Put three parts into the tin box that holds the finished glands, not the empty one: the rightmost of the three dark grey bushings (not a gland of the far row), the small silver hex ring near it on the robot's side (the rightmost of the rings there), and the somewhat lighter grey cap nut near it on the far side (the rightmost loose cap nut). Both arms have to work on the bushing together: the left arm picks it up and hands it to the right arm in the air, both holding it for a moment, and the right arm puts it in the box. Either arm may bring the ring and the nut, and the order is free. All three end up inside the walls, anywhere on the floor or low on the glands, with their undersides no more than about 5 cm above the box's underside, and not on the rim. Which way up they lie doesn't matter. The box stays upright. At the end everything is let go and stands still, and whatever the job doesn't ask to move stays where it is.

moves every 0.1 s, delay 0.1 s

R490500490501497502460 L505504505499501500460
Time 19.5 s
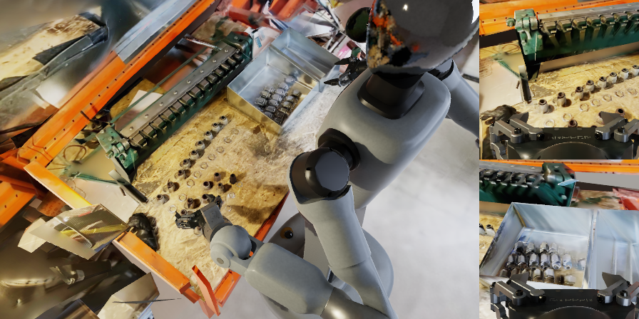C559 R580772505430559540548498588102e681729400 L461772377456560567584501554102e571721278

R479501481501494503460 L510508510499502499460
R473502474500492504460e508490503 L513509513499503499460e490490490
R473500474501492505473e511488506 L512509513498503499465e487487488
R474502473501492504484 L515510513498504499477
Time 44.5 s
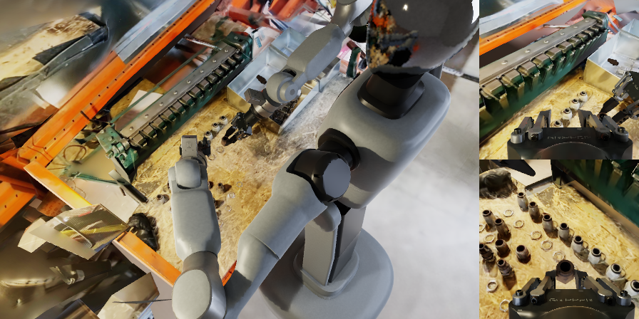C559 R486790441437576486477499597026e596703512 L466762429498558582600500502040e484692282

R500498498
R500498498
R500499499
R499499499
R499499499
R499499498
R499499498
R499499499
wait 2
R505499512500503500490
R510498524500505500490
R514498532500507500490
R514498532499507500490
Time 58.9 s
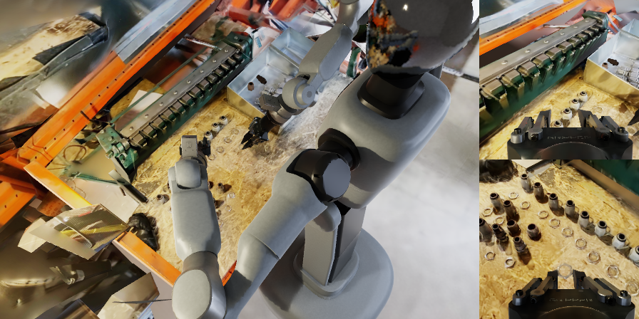C559 R501790437442581492486500599021e598702512 L466762429498558582600500502040e484692282

R503500536501507500490
R503500536500506500490
R503499538500506500490e521485505
R504499540501507500490e520485505
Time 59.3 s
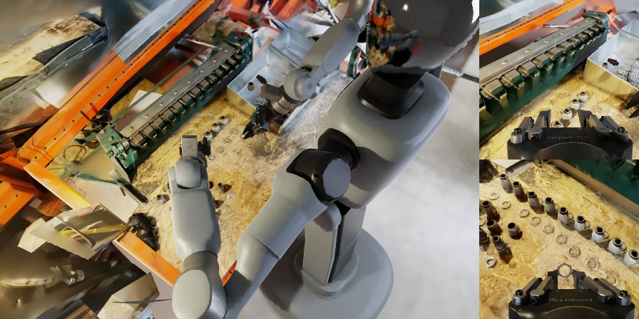C559 R503790449442581496493500600021e606699514 L466762429498558582600500502040e484692282

R504500538501507500490
R504501538500506500490
R504500538500506500490
R504500540501507500490
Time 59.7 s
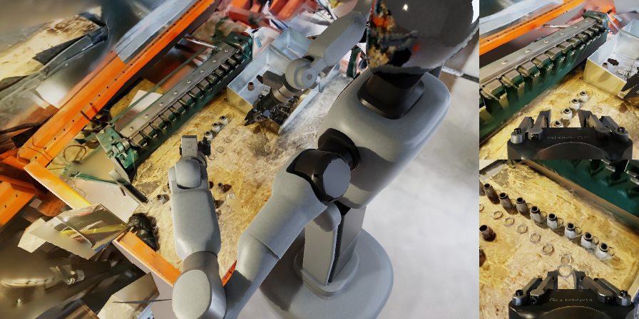C559 R504789463442581501502500600021e614694515 L466762429498558582600500502040e484692282

R504501538501507500490
R504501538500506500490
R503501538500506500490
R503501541501506500490
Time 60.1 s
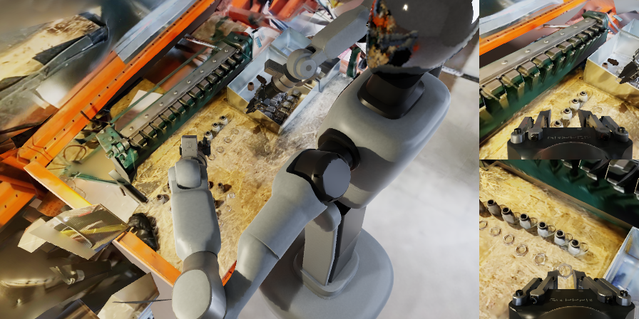C559 R506790477442581506510500599021e621692515 L466762429498558582600500502040e484692282

R503503539501506500490
R503504540501507500490
R503506538500507500490
R502506538500508500490
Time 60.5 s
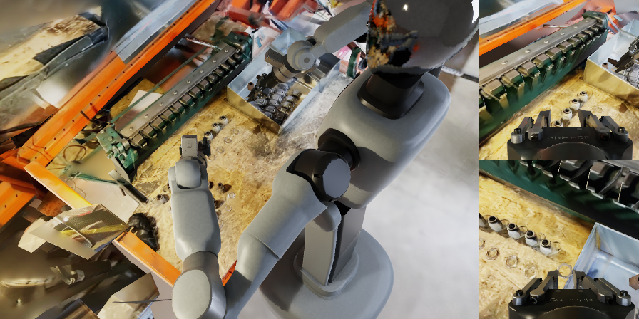C559 R507791492443581511518500598021e626691515 L466762429498558582600500502040e484692282

R501510537500508500490
R500514535500508500490
R500521532501506500490
R498524528501504500490
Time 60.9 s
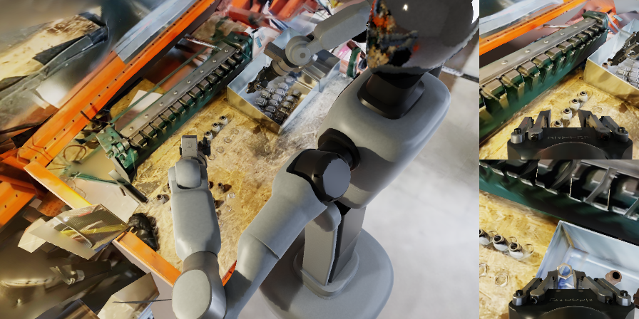C559 R507796506444581516528500596021e627692515 L466762429498558582600500502040e484692282

R498529523
R498531520
R500522512
R500519509
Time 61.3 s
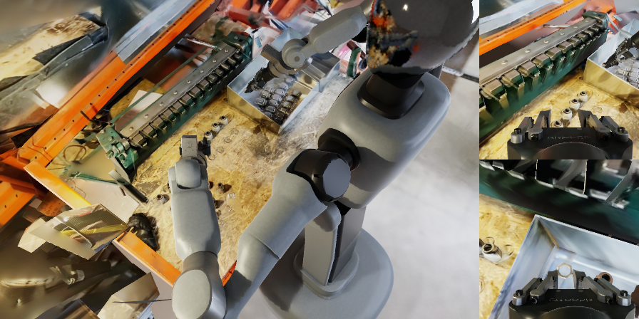C559 R506806514444581518530500595021e623695515 L466762429498558582600500502040e484692282

R497519507
R499521507
R500516506
R500512505e499510498
